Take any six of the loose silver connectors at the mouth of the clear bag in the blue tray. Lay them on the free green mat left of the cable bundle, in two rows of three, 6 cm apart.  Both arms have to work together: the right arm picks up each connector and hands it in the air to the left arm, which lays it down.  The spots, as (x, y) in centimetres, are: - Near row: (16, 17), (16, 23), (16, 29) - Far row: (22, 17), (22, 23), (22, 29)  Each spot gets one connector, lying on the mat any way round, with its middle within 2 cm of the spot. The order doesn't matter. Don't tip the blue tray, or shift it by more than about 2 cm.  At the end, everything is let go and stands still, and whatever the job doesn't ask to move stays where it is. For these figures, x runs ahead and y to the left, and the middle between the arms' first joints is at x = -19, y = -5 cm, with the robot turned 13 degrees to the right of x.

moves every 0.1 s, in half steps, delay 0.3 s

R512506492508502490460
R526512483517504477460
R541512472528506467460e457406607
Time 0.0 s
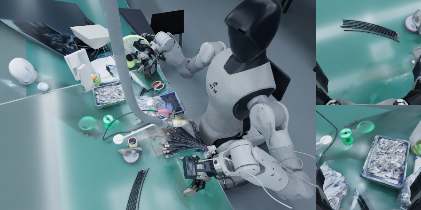C554 R459717473422529445443502582127e551762518 L518703312418557494492500600126e631715307

R549516466533508462460e458332661
R552526469542508458460
R551528473542508458460
R550526477540508458463e449278534
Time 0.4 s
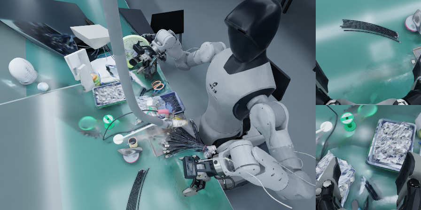C554 R465720469427550452447504585077e545751528 L518703312418557494492500600126e631715307

R559530474542512452477e449266499
R582552473551518440490e449244470
R603572478561526430500e448222439
R622604487560530434500e455248435
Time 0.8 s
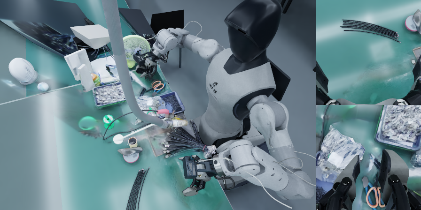C554 R474724460441572465447498584023e535719543 L518703312418557494492500600126e631715307

R633630499562536442500e477234427
R627640518557538457500e515212425
R614648542552540471500e541210419
R582636574547546484500e553250430
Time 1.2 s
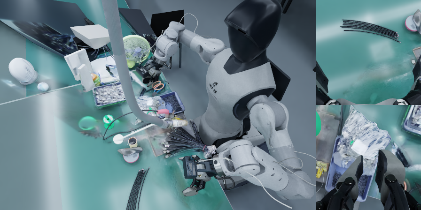C554 R486730445460585466440503580018e527703538 L518703312418557494492500600126e631715307

R548620597543548493500e559294439
R512584603534544502500e554354459
R489542586523532507500e542416479
R489508539511512507500
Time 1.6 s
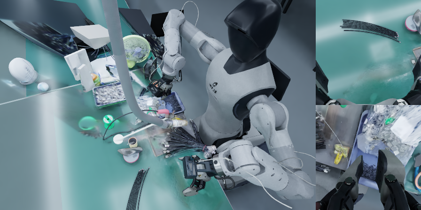C554 R505745435475594476440504580018e524680529 L518703312418557494492500600126e631715307

R499500504
hold
hold
hold
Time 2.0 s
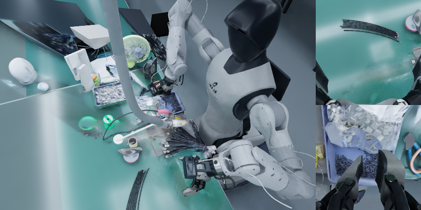C554 R505753447470595493455493589018e530664525 L518703312418557494492500600126e631715307

R502516500498496500500
R500530502496494501500
R501552504496492501500
R503564505493490503500e492510500
R506562508494490501500e495502495
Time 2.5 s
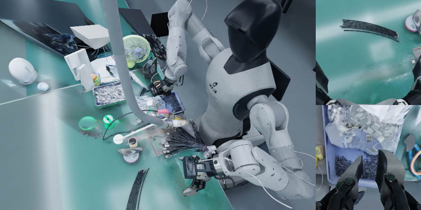C554 R505755447469595491453493588018e529664525 L518703312418557494492500600126e631715307

R506552512498492502500
R501536506498494502500
R505530505
R501514504e500490490
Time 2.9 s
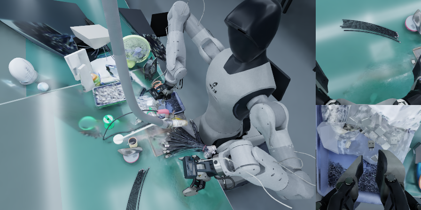C554 R505765447468593484447496585018e528667525 L518703312418557494492500600126e631715307

R502506502e503484488
R498500502
hold
hold
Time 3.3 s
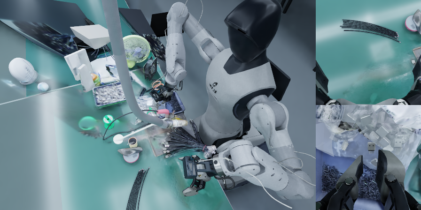C554 R505770448468593483445497584018e527668524 L518703312418557494492500600126e631715307

hold
R496508499
R492516498
R492522498
R492522498502500502500e490488471
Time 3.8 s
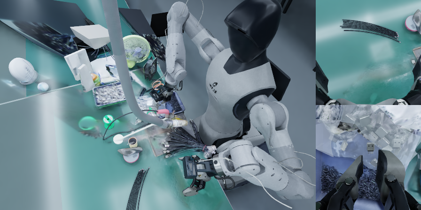C554 R505770448468593483445497584018e527667523 L518703312418557494492500600126e631715307

R494518499e495480468
R495512503
R494506501
R496504499
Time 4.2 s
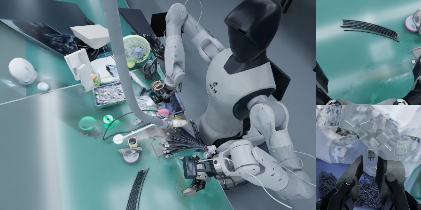C554 R504774447467593483445496584018e525667520 L518703312418557494492500600126e631715307

R498502500500500500483e503484486
R498500500498500500483e505484487
R495498503500500500491
R498500502500502500491
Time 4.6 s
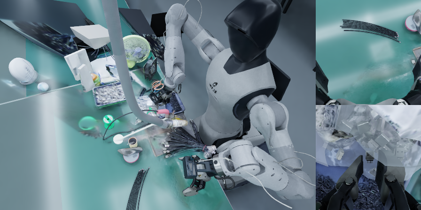C554 R504775447467593483445496584014e524665518 L518703312418557494492500600126e631715307

R498498500500500500491
hold
hold
hold
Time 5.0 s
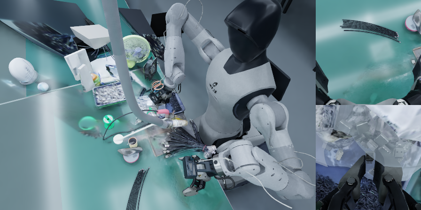C554 R503775447467593483445496584010e525664517 L518703312418557494492500600126e631715307

hold
hold
R505482503 L511504523509508496460
R511464507 L522510546520514492460
R512430494487496495491 L536512568531522491460e520504504
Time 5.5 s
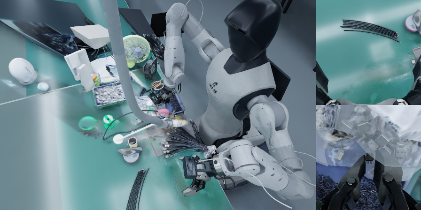C554 R503775447468593483445496583010e526663517 L518703312418557494492500600126e631715307

R505406485476492490491 L545516584538528488460e525504506
R506388481462488487491 L548518585536528486460
R519384480453486483491 L548520587538528486460
R520388474449488482491 L548518589538528488466e518516510
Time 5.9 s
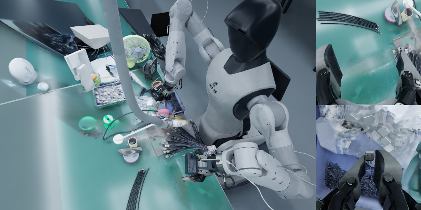C554 R506766447472593477443503582010e533661524 L523705323422561515504482598077e632717308

R518394467449488482491 L547518591538528486479e524506510
R522406458451486481491e517596559 L545520590536528486492
R529414451451484481491e499596541 L544518594540530486500
R539422443450484478491 L538516603541530489500e518516512
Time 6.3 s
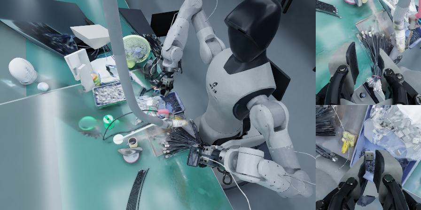C554 R511744442488584446438536570010e548669543 L533708342435559547521454586025e635721310

R544428442450484478491 L533514608543528489500e523504509
R549440439451484479491 L523512614541524491500
R553446436451484479491 L515504622544520496500
R560450436454484477491 L500492627543516501500
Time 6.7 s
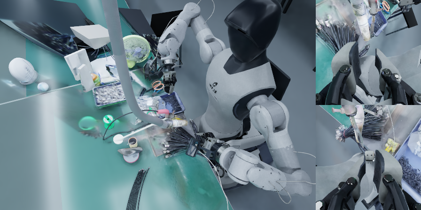C554 R518727431507560420439566544010e548684551 L541710362452546575533430564020e636725313

R564454436456482478491 L490484627540514505500e467540517
R556462443462484479491e449484464 L487482610534510506500e461538518
R550472450468486480491e446490459 L489486596530508505500
R539480464476488486491 L492488570521506505500
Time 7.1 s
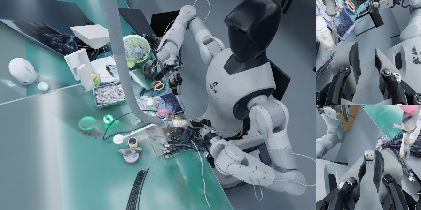C554 R528714418523525406447584510010e543687549 L542710385462521590538415536020e635732316

R530488476484490490491 L497490551516506504500
R513494489493496496491 L499494524508504502500
R503500497 L500498510
R500500498
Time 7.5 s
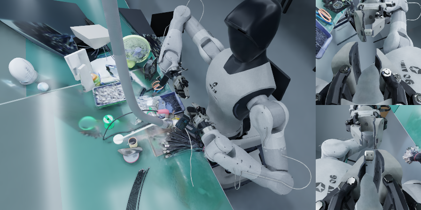C554 R536707409533502406456589486010e535684542 L539707401465503594542411518020e628740320

hold
hold
hold
hold
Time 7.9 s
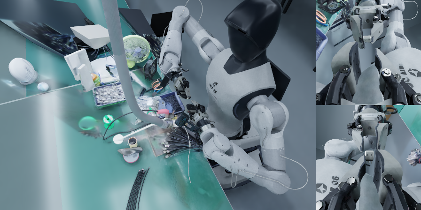C554 R537707408534500406457589484010e533683541 L539706404467500594543411516020e626741321

L490498508
L480498516
L484498517
L493498515
L498500508500498500480
L499500504500500500480
L502500500500500500491
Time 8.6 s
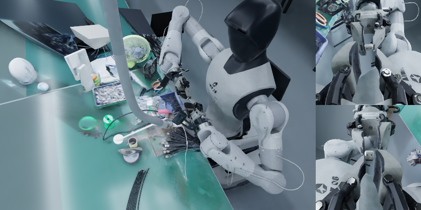C554 R537707408534500406457589484010e533683540 L536706406467500594543411515020e623742322

hold
hold
hold
hold
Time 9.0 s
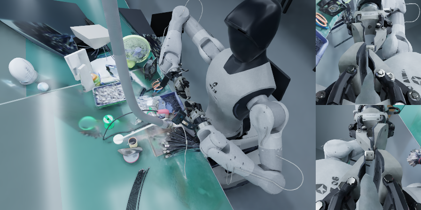C554 R537707408534500406457589484010e533683540 L536706407466501594543411516000e622742322

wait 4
L500500498
L501500494
L499500494497498497519
L497500495493498496519
L496496501492498498515
L494496507494498499500
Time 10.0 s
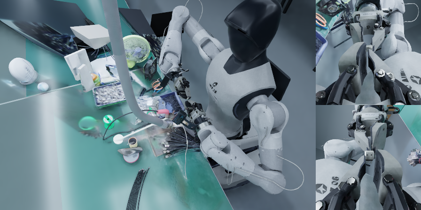C554 R537707408534500406457589484010e533683540 L536706406466500594543411516002e622742322

L496500507
L499502506
hold
hold
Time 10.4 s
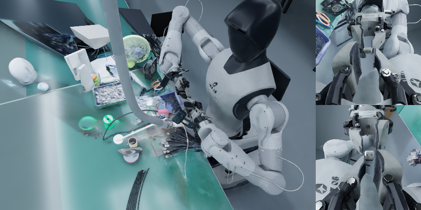C554 R537707408534500406457589484010e533683540 L535705406465505593541411520018e621741320

hold
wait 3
L500500500500500500482
L500500500500500500482
L500500500500500500491
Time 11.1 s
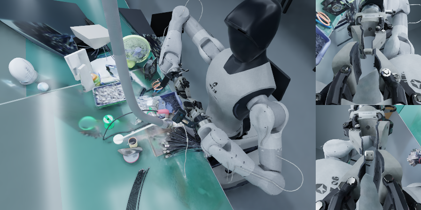C554 R537707408534500406457589484010e533683540 L535705407465505593541411520019e621741320

L500500500500500500491
L500500500500500500491
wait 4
R500500502500500500516
R500500502500500500516
R493500521500500500513 L509506471492498498491
R485500540 L516512440484498496491
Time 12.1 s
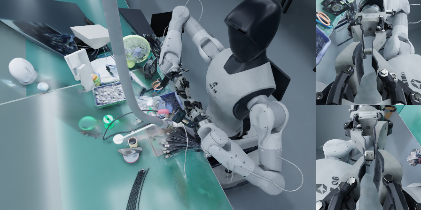C554 R537707408534500406457589484011e533683541 L535706407465505593541411520010e621740320

R468508560504500509492 L524518403474496496491
R457518572510496519492 L529522381468494495491
R451526563514494530495 L527528371464492494491
R450532548518494537500e514524511 L527532373464492494491
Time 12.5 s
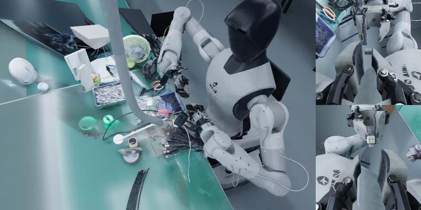C554 R536708414535502406456589485024e537687545 L538707400465513593539412527010e626736317

R453536543522492540500e505510505 L524542374462492494491
R453536543522492540500 L521550378461492493491
R456538541522492540500 L521558382459492491491e543444491
R456538539522490540500 L520564386457492490491e539442492
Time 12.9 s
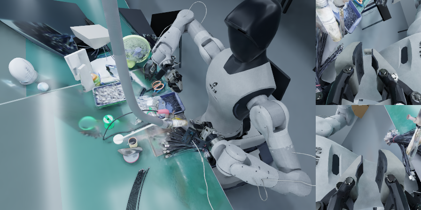C554 R528716426538522410439579493018e543694550 L545714376464537586535420549010e638725313

R459540538522490540500 L519576389455492490491
R461544538522490540500 L516578395457492490491
R466548533522490540500 L515578399457492490491e522470501
R467554529522490540500 L517578399457494490491e525464499
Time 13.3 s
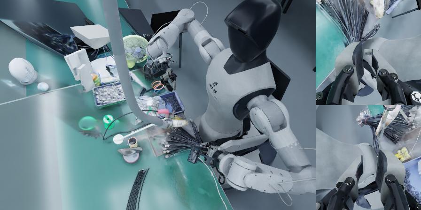C554 R520725434535547419419559499018e542693550 L549727352463563568528438573010e645716312

R474562525522488538500 L519582398455494490491
R480568518522488538500e492512498 L519582400455492490491
R490584510522488538500e489516495 L518580404457492490491e514474501
R498594502523488536500 L517580405458494488491e513464497
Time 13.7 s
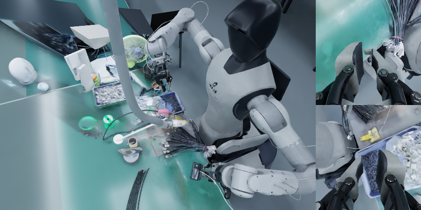C554 R512736442523568431405533501018e542692549 L552743331465584542520463591010e649711312

R505600495522488532500 L518582422466496488491
R508604492522488532500 L513584443475498492491
R511584486513492517500 L509574471489498495491
R514560483505496503500e466502476 L504562493e492476492
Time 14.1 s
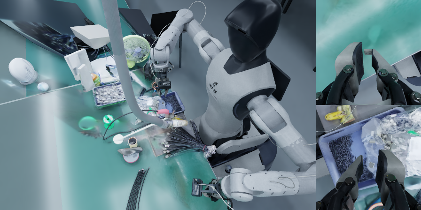C554 R507754444505583445400504497018e539692548 L554759311468594511514493599010e652708312

R505538487e475508482 L501544496e490476490
R503526486 L507534497
R500512492 L504518499
R500504498 L502506498
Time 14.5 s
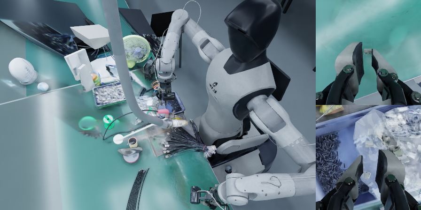C554 R508769441497587451401493493018e533690543 L554772305470595504513500599010e651705312

hold
hold
hold
R497506495 L500500500500500498514
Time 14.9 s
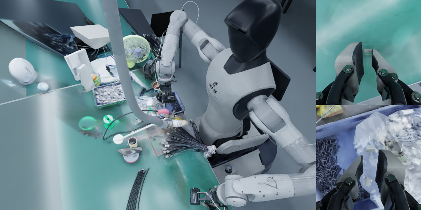C554 R508771440498587452401493493018e531690541 L555775305471595503513500599010e651703311

R498514489 L502500500500500498510
R498520489 L502500500500500500507
R500520490 L500498500
R499516494 L500490500
R499510496 L500482500
R498506498 L498478502
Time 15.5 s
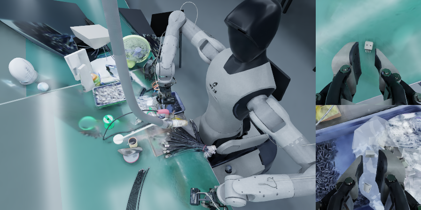C554 R508774438497587451401493493018e529690539 L555775305471596503512500599019e651703311

L498478502
R500500498500500500483 L498478502
R498500498500500500483 L498478502
R500500500500500500489 L498484502
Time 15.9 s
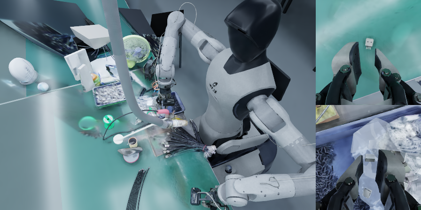C554 R508776437498587452401493493018e528689538 L556772305472596503512500599019e651704311

R500500500500500500489 L498492502e498490498
R500500500500500500489 L498498502e498490498
hold
hold
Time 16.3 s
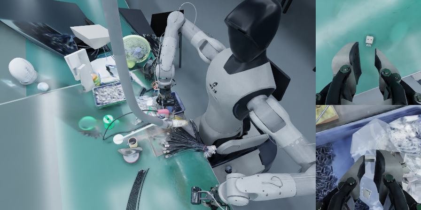C554 R508776437497587452401493493012e527689538 L555769305471596503512500599019e651704311

hold
R502484509 L496478528512502503500
R502466519 L492456554521504505500
R502432519492502490490 L485426575533506509500
R503408515486506480490 L483412593541506509500
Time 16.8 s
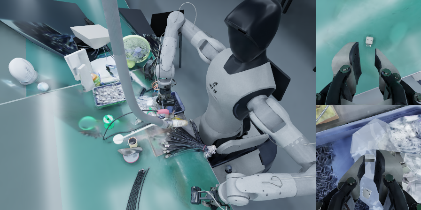C554 R508775438497588452401493493012e528690538 L555768306471596505513498599019e651703311

R495388505478512470490 L480406596542506512500
R495380497473514463490 L482406596542508512500
R496384489472514461490e517520514 L484406597542506512500e497486495
R502390482472514461490e508518508 L485408595541506511500e495482495
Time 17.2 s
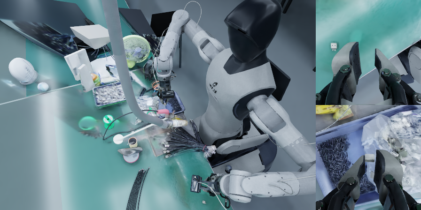C554 R511762441507584447400506495012e535692545 L553754323467589531517473595019e651704311

R516404473472512459490 L486412597541508509500
R524416466474512459490 L486412599543508510500
R534428457475512457490 L485418603543506510500
R540432450475512457490 L484424607543506510500
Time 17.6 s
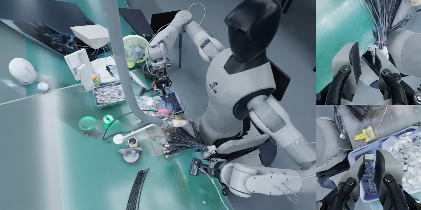C554 R513739438525567430406535500012e539695548 L550735344463571560524446580019e651703311

R550442444475512457490 L484436615543508508500
R557448439475510457490e493514496 L483444621543510508500
R562452436475510455490 L482460627543510508500
R562450434475510455490 L481472631541508507500
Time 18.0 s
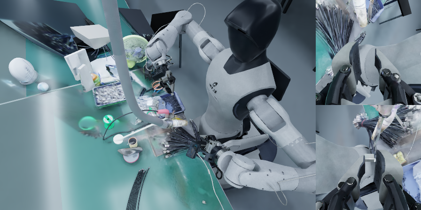C554 R520723428535542416422562499012e538695548 L546717365461545580532425558019e647700309

R558458443478508460490 L486486618536508504500
R552466450481506467490 L489492602531508501500
R539478466487504477490 L491498574521506499500
R530486476491502484490 L498502553515506499500
